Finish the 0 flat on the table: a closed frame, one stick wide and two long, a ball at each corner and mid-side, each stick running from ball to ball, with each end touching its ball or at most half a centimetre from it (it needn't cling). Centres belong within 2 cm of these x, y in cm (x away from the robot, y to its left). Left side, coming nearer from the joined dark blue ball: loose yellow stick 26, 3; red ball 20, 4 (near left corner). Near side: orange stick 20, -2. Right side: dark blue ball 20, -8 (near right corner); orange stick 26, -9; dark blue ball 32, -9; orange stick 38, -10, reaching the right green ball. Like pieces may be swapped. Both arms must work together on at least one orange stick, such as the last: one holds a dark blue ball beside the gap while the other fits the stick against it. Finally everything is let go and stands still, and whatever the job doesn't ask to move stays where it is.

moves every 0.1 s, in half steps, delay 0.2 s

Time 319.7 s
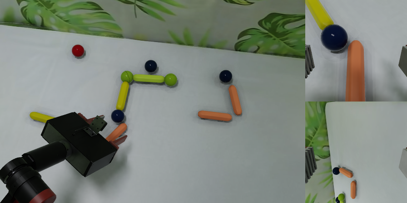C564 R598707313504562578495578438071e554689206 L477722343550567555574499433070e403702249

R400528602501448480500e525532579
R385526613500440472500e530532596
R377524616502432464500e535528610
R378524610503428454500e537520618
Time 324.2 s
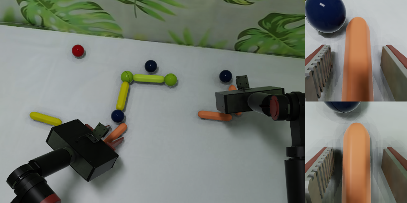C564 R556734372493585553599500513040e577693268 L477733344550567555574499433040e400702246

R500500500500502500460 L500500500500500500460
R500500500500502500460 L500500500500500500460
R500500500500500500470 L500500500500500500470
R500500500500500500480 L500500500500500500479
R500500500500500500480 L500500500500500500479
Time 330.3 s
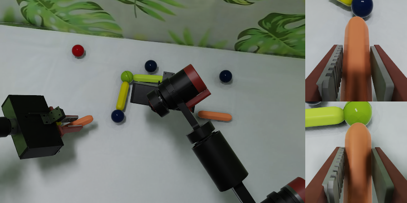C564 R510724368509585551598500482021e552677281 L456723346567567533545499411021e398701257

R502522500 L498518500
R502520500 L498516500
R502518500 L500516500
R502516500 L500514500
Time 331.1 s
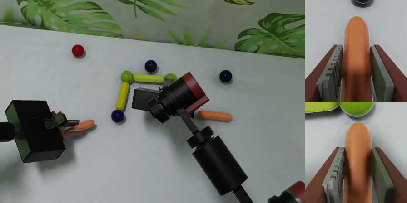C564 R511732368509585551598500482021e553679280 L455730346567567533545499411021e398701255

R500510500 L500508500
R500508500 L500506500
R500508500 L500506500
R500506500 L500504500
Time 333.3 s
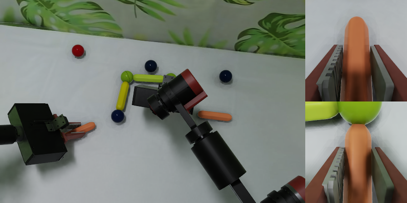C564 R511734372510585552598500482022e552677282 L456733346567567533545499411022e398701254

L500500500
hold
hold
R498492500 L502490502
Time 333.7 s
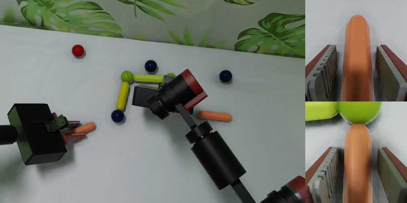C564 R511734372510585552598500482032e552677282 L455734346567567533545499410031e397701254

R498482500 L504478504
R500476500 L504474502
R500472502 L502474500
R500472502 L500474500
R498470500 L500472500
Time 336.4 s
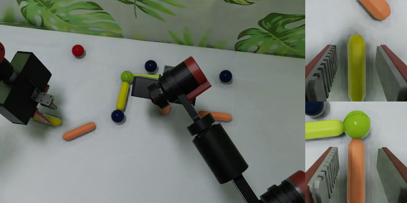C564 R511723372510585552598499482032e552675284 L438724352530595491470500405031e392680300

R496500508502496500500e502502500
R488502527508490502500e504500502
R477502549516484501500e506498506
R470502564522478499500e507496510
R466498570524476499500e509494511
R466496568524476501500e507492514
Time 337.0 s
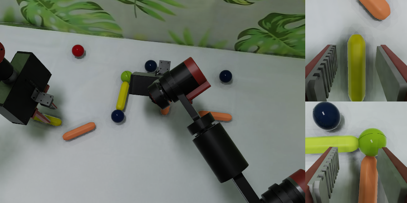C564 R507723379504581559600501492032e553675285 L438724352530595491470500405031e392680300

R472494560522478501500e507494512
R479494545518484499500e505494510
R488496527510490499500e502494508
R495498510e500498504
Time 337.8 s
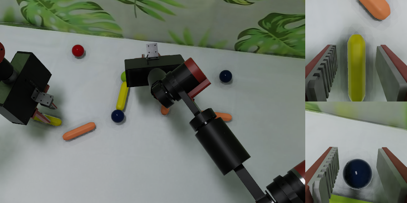C564 R499722394491568573599500512032e554673288 L438724352530595491470500405031e392680299

R500510500500500500521 L500508500500500500508
R500516500500500500521 L500516500500500500508
R500518500500500500513 L500518498
R500516500 L498516500
R500514500 L498516500
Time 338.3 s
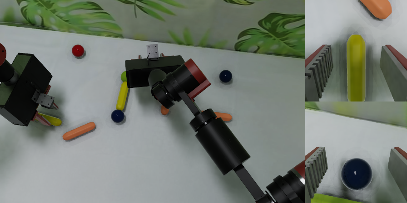C564 R500723395491567573599500512052e554673288 L438726352530595491470500405039e392681299

R500514498 L500514500
R498512498 L500512500
R498510500 L500510500500498500500
R500510500 L498510500
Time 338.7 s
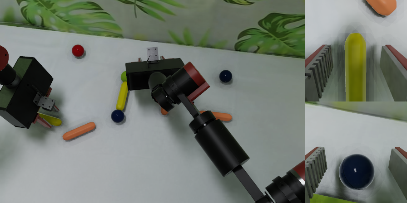C564 R499726395491567573599500512053e554673287 L437729352530595491470500405039e391682298

R500510500e489502491 L498510500
R500508500e489502491 L500508500
R498508498 L500508500
R500504498 L500506500
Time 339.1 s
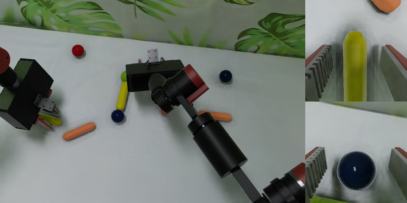C564 R500728395491567573599500512053e553673287 L437731352530595491471500404039e391682297

R500504500 L500504500
R500506500 L500504500
R500504500 L500506500
R500504500 L500506500
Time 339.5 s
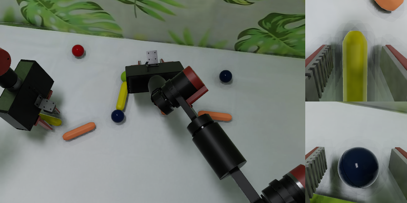C564 R499730394491568573599500512053e552673286 L437732352530595491471500404039e391683297

R500506500 L500506500
R500504502 L500506500
R498504502 L500506500
R500504500 L500506500
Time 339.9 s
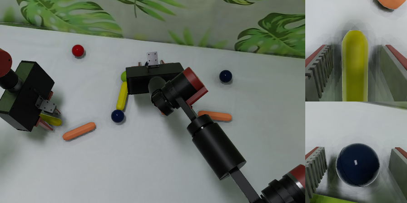C564 R499731394491568573599500512053e552673286 L437733352530595491471500404039e391683296

R500504500 L500506500
R500504500 L500504500
R500504500 L500504500
hold
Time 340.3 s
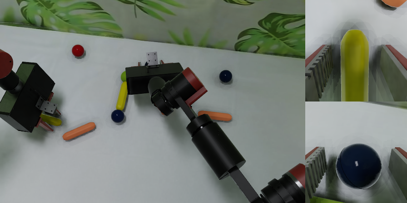C564 R499731395491568573599500512053e552673286 L437734352530595491471500404039e391683296

hold
hold
hold
R500500500500500500460 L498500500500500500461
R500500500500500500460 L500500500500500500461
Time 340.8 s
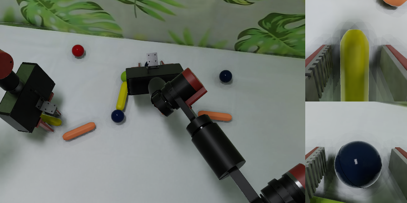C564 R499732395491568573599500512053e552673286 L437735352530595491471500404039e391683296

R500500500500500500460 L500500500500500500470
R500500500500500500466 L500500500500500500479
R500500500500500500466 L500500500500500500479
R500500500500500500466 L500500500500500500479
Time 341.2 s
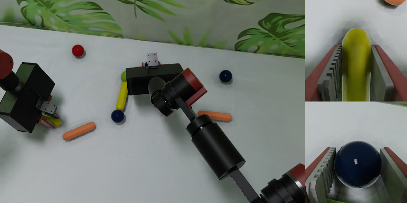C564 R499732395491568573599500512035e552673286 L437735352530595491471500404021e391683296

R502494500 L502490500
R504490500 L506482502
R502488500 L506476502
R502486500 L502472500
R500484500 L500470500
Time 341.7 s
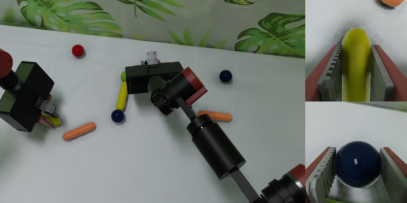C564 R499730395491567574599500512035e552673286 L437733352529595491471500404021e391683297

R500486500 L500470500
R500484500 L500472500
R500486500 L500476500
R500486500 L500476500
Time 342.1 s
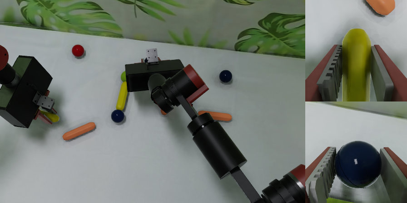C564 R499727395491567574599500512035e553673286 L437727352529595491471500404021e392681298

R502484500 L500472500
R502484502 L500470500
R500484502e492500494 L500472500
R500482502e490500495 L502472500
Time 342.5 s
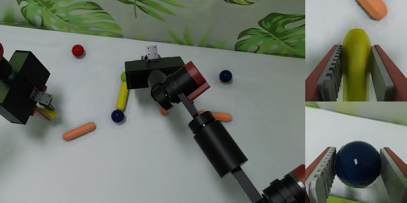C564 R499724395491567573599500512035e553673286 L437722352529595491471500404021e392680300

R500484500 L502476500
R500494500 L500488500
hold
hold
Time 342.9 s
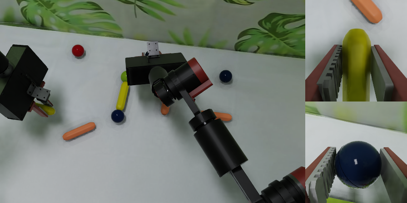C564 R500721395491567574599500512035e552673286 L437717352529595491471500404021e392678302

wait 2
R502500492500502500490e500504496
R508504469496508498490e503516486
R514508441492514498490e505526476
R517508413492518498490e508538463
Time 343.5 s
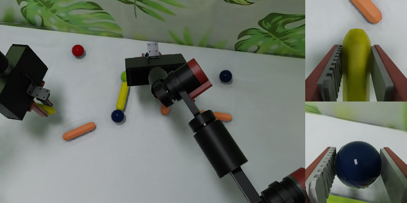C564 R500721394492568573599500510035e552675284 L437716352529595491471500404021e392678302

R517508389490520499490e509544455
R518506373488520499490e511542451
R518504369490520499490e511540449
R518502375492520500490e509534453
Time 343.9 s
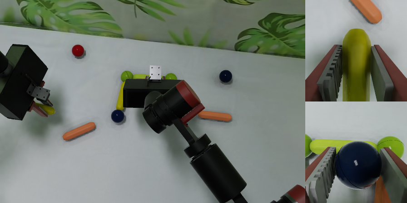C564 R503722374502573568600500496035e553682277 L437716352529595491471500404021e392678302

R514500397494516502490e508526461
R508500435496508502490e505516476
R505500476e502506492
R502500496
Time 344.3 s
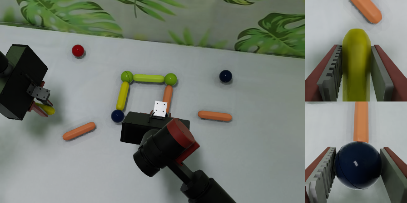C564 R506722350510577564599500484035e555688269 L437716352529595491471500404021e392678302

hold
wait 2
R502510504
R502520508
R502522508
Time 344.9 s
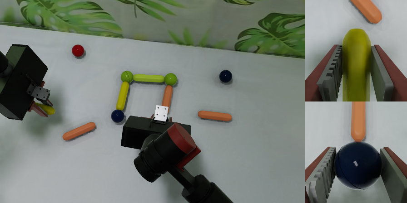C564 R507722349510577563599501483035e556689267 L437716352529595491471500404021e392678302

R502518508
R502516508
R500516506
R500514506
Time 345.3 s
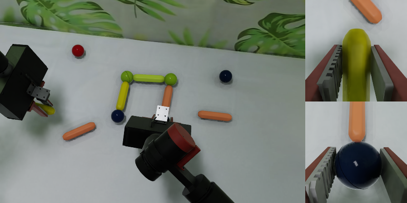C564 R507726351511577563599500483035e557689267 L437716352529595491471500404021e392678302

R500512506
R500510504
R500506502
R502506504
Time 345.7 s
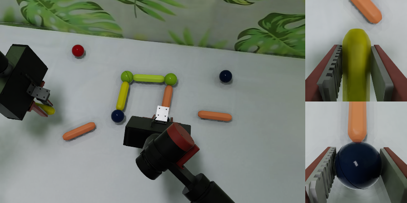C564 R507729352511577563599500483035e557689267 L437716352529595491471500404021e392678302

R502508504
R500508504
R500506504
R500506504
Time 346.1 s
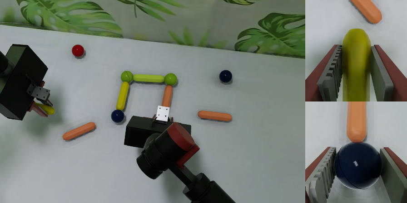C564 R508730352511577563599500483035e557689267 L437716352529595491471500404021e392678302

R500506502
R500504502
R500504504
R500504506
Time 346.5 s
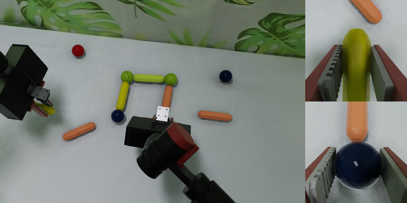C564 R508731353511577563599500483035e557689267 L437716352529595491471500404021e392678302

R500502506
R502500506
R502500504
R502500504
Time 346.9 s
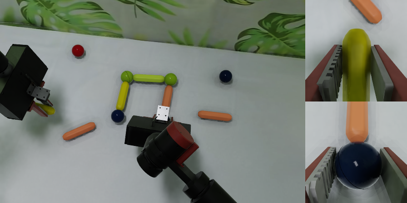C564 R508732354511577563599500483035e557689268 L437716352529595491471500404021e392678302

R500500506
R500502506
R500500504
hold
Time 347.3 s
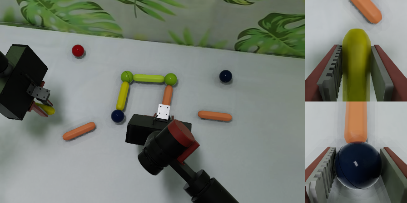C564 R508732355511577563599500483035e558689268 L437716352529595491471500404021e392678302

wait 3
R500500500500500498514
R500500500500500498511
R500500500500500500509
hold
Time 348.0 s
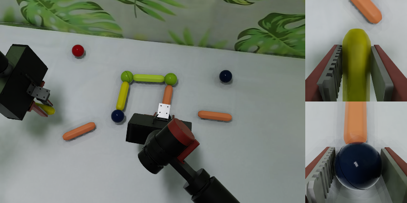C564 R508732355511577563599500483041e557689269 L437716352529595491471500404021e392678302

hold
hold
R498492500
R496484498
R498476498
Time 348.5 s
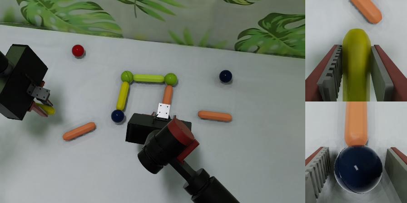C564 R508732355511577563599500483046e557689269 L437716352529595491471500404021e392678302

R500472500
R500472500
R500472500
R500472500
